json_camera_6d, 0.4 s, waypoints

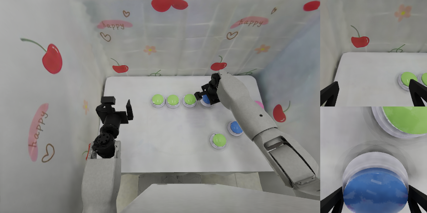R 293 -50 951, 2 41 91, -34 -86 39, 79. L -177 -16 670, 0 -69 72, 100 -1 -2, 89. Base. Head 0 66. Camera 901, -1 -40 -92
{"right": {"position": [0.293, -0.050, 0.951], "rotation": [-0.941, 0.316, -0.122, -0.338, -0.858, 0.388], "gripper": 0.079}, "left": {"position": [-0.177, -0.016, 0.670], "rotation": [-0.022, -0.723, -0.691, 1.000, -0.014, -0.017], "gripper": 0.089}, "base": [0.000, 0.000, 0.000], "head": [0.000, 1.158]}

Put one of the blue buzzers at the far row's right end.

{"right": {"position": [0.287, -0.046, 0.963], "rotation": [-0.940, 0.315, -0.130, -0.341, -0.858, 0.384], "gripper": 0.062}, "left": {"position": [-0.177, -0.016, 0.671], "rotation": [-0.022, -0.721, -0.692, 1.000, -0.014, -0.017], "gripper": 0.089}, "base": [0.000, 0.000, 0.000], "head": [0.000, 1.158]}
